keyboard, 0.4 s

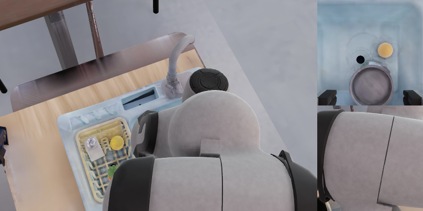R 89 992 385, 0 100 0, 93 0 38, 77. Camera 1107, 0 90 43, 100 0 0

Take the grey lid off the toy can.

> f15
